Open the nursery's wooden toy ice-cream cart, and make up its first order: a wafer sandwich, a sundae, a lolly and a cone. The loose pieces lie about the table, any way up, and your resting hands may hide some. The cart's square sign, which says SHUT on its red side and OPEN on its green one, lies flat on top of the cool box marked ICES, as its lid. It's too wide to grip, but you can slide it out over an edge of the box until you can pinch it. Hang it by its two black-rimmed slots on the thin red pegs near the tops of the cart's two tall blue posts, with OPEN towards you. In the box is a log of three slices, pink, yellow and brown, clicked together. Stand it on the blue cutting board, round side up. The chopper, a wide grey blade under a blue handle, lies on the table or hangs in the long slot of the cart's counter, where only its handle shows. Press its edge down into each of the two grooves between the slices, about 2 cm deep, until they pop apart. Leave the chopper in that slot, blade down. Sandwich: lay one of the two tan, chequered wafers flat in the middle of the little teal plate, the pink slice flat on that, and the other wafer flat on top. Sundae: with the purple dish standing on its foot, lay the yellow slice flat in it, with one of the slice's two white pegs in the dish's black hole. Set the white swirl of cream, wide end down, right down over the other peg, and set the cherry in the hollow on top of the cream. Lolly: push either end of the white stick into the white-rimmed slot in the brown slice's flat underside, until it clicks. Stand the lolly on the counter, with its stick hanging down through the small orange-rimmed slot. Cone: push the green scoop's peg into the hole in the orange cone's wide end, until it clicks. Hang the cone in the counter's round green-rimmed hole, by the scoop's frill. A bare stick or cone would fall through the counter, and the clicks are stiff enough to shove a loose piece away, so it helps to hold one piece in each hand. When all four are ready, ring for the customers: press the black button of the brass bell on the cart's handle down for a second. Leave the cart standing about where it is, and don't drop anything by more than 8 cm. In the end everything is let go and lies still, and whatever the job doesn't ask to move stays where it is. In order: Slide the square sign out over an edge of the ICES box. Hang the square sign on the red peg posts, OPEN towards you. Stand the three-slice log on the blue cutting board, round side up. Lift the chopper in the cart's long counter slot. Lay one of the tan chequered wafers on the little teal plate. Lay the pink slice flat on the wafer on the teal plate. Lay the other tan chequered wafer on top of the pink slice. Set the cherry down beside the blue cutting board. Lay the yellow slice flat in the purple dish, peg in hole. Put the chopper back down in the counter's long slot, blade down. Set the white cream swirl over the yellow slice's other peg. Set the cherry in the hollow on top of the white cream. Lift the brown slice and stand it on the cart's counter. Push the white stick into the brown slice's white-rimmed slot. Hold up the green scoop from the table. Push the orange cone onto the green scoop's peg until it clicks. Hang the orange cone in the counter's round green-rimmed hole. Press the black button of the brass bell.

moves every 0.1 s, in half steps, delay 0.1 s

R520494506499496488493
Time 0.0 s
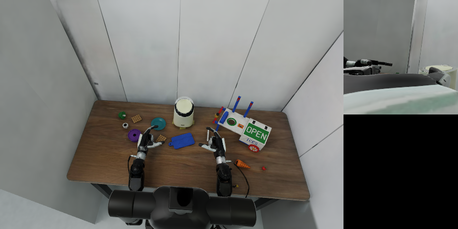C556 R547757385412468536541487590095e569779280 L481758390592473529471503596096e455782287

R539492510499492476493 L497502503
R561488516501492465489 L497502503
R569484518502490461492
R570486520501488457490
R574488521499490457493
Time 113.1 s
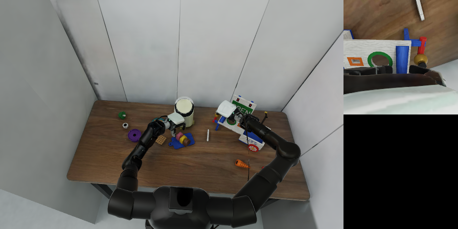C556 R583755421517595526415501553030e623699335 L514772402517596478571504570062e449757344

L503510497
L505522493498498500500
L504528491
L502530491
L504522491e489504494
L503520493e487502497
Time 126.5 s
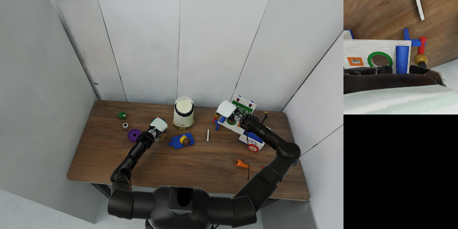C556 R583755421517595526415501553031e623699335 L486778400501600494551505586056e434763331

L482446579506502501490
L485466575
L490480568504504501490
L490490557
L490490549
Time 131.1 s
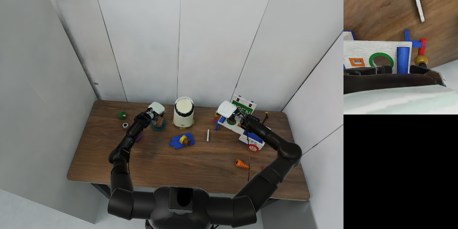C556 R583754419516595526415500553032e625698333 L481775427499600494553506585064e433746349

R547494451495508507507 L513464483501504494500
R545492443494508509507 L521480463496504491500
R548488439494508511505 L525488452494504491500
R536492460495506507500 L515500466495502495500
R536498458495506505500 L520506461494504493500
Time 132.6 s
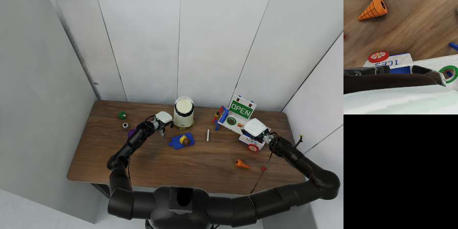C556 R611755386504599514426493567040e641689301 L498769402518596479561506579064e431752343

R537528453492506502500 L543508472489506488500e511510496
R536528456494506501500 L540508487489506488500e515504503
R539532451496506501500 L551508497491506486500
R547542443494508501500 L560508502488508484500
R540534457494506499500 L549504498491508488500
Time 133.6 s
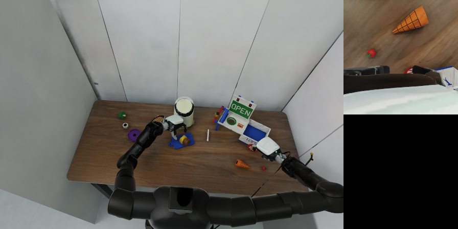C556 R627770364501600507432496573041e643689291 L517772398533586462569506572064e443755345

R531540461496504499500 L506496501
R532542460496504499500 L504498499
R527540464 L504498499
R517528476496502499500 L504498499
R514524479 L504498499
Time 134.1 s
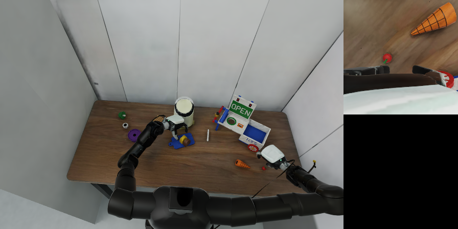C556 R634777357501600505433497575041e643691289 L518772398534586461569506572064e444755345

R513518483
R513518483
R511516485498502500500
R510514488
R510514488
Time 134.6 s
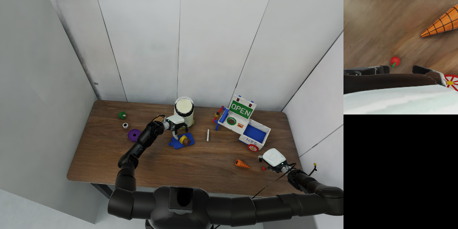C556 R636780353501600504434498575041e643693289 L518772398534585461569506572064e444755345

R508514488
R508514488
R505510493
R501506496
hold
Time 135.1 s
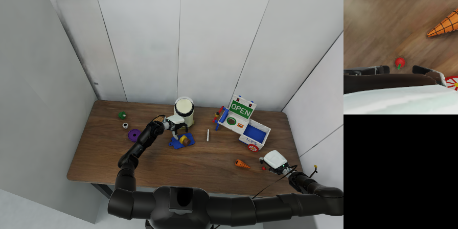C556 R638782352501600503435498576041e643694289 L519772398534585461569506572064e444755345

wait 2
R500514500 L503514497
R498522500 L503524495
R498526500 L503530493
R500522498 L500532492
R502518500 L498526492
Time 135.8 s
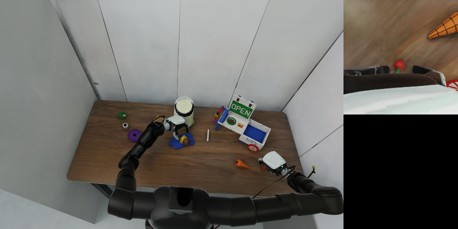C556 R638786352501600503434498576041e643697290 L520774398535585461570504572064e445756344

R502516500500502500491 L501522494
R502516500500502500491 L499520496
R500516500 L501522496
R502516500 L501522496
R502512500500500498464 L499516496500498502460
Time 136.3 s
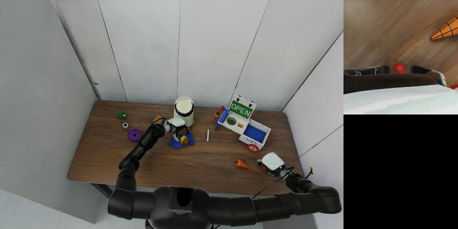C556 R637789351501600503435498576040e643699291 L520778398535585461570504572064e445757343

R502506500500500498464 L497510497500498502460
R500502502500500500486 L498508498500500500460
R500502500500502500486 L498506498498500500462
R500502500500500500486 L498506498498500502462
L498506498500500502462
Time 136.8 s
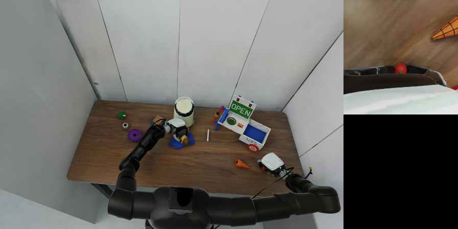C556 R638790352501600503435498576019e643700291 L520779397535585461569504572043e445758342

L498504498
L498504498
L498504498
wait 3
R495470503 L496478501
R491440504 L493452506
R464440516500494500490 L481444506509502502490
R447450532502490502490 L473442510519506502490
R429462540501488504490 L467446509524508505490
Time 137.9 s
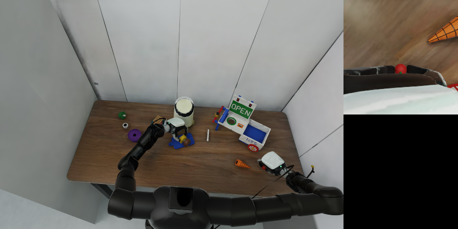C556 R635784351502600500434501575019e643695289 L518775396532587462571505571043e443757343

R449474529502490502490 L477464507515506503490
R451476529502490502490 L477468505517508503490
R443478531500490502490 L470470504519508504490
R428474536501488504490 L462468504524510507490
R440476533503490503490 L471474506519506504490
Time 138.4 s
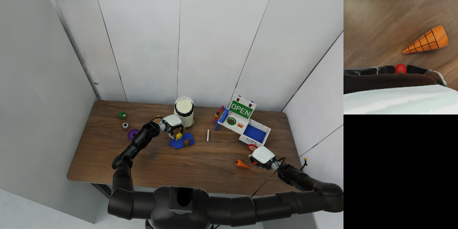C556 R622781357500600497428502570019e643693292 L511769396526593473575499566043e436754343

R444476532503490503490 L470474504519508504490
R438474534500490502490 L465474501522510506490
R426470536501488504490 L460468502524510507490
R443474531503490503490 L472476504517506503490
R445478528503490503490 L472476504517506503490
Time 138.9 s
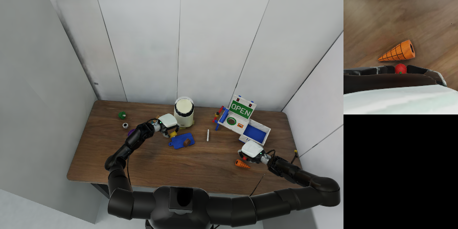C556 R607777363498600496423501563019e642694297 L503765396519597486580493560043e427751342

R438480527500490502490 L466476503522508506490e454474494
R423476531501488504490 L458474503524510507490e443466492
R444478526503492503490 L468480505517506504490
R444480524504492501490 L470482502517508504490
R438482524502490500490 L467480501522510506490
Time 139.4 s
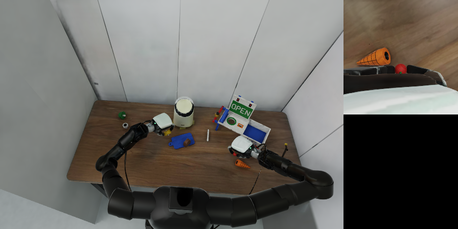C556 R594775367497600494418501557019e640696304 L495762396514599500583488554043e418747339

R422480527502488502490e489522535 L459480501524510507490e446460487
R439482523503490503490e491520524 L470484502515506505490e454458494
R441484521503492503490 L468488503516506507490
R436488518502490502490 L468482505522508506490
R424488518502490502490 L464482502524512507490e454458483
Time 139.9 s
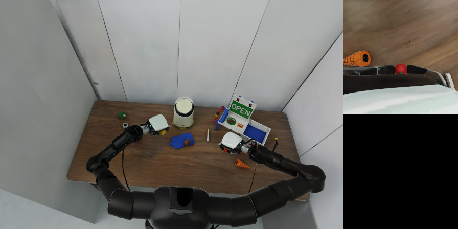C556 R580773372498600494414501551019e638700311 L488761395509599514588485546043e409741336

R440486515503492503490 L471488500515508505490e459454490
R442488514503492503490 L467494501514506507490
R434490516502490502490 L466488505522508506490
R422490519502488500490 L462488502524510505490
R439488513502490502490 L471494500513506503490e467456489
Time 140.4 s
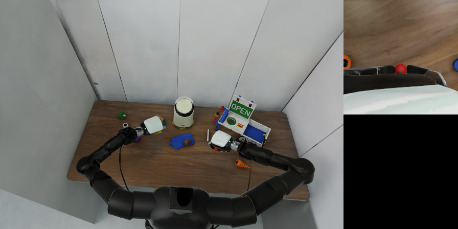C556 R566773374498600493410501544019e633704320 L480760395506595530592483536043e401734332

R441490512504492501490e478520531 L469496500513506505490e467450491
R435494512504492501490 L462494506520508508490
R421494513504488501490 L457492509524508507490
R442494506502490502490 L471492506515504503490
R443496510504492501490 L470500502515504503490e479468488
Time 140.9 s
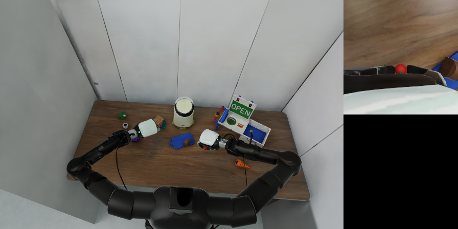C556 R550773376498600493407500537019e626710330 L472761395503590543595483528043e394728328

R435500512504492501490 L467500501522510506490e479464486
R422502510504490501490 L455504501522510510490
R446498507504492499490 L471498506513504505490
R448500505504494499490e468528523 L471500506515504503490
R440504505504492499490e460536525 L468502505521508504490
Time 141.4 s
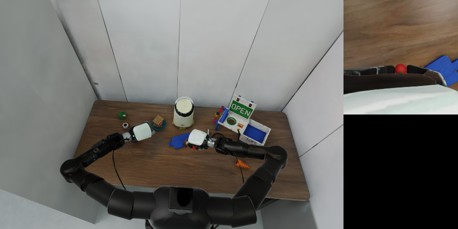C556 R536774377498600495405500530019e617715338 L464764395502583555597485519043e390723324

R421504505505490503490 L460508502522508506490e486488483
R443504500502492502490 L468508503513504505490e490486490
R447506499502494502490 L468508503513506505490
R439510501504494499490 L466506505520508506490
R428512499506492499490 L457510507524508505490
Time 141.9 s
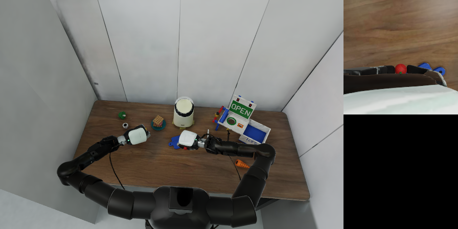C556 R522776377498600497403499524019e608721344 L457767394503574567599488509043e388722321

R443508494504492499490e460534513 L468508505515504503490
R445508493502492502490e461538508 L470510504513504503490
R438512495502492502490 L469508507519506504490
R430522490502492500490 L462510506524508505490
R447512489502492502490 L471508506515504503490
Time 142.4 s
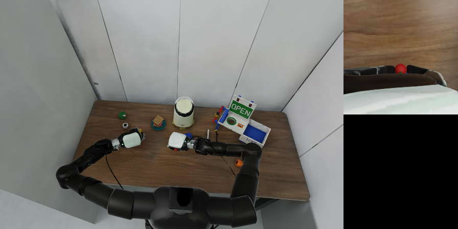C556 R507780376499600500402499518019e596728348 L448772395504563578600492501043e387724318

R449512490502494500490 L479506507511502502490
R448514495504494499490e453532502 L485500507513504501490
R446514495504494499490e453534500 L487498505513504501490
R450510488500494502490 L487500507511502502490
R468506495 L491496506508502500490
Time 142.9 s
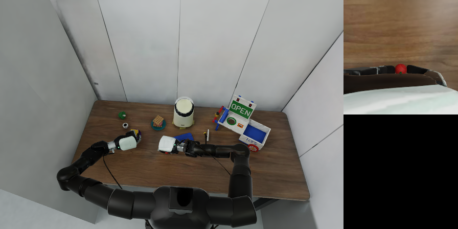C556 R494784373500600502401499511019e585734350 L442775395505556583600496497043e388726317

R478504501502498500490 L497492507e503516493
R480504500502496500490 L502488508e503516493
R480504502 L504488507
R484502501e485514495 L503490505
R484502501e487514495 L503490503
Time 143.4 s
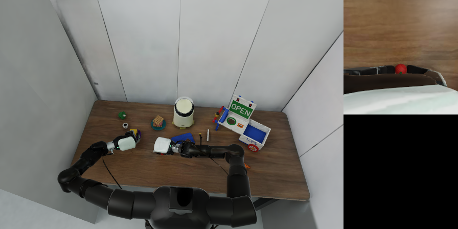C556 R489785372500600502400499509019e580736350 L441775395505554584600497496043e388729315

R485502499500498502490 L503492503
R485502499 L503494503
R488500501 L500496502
R492498502
R499496504
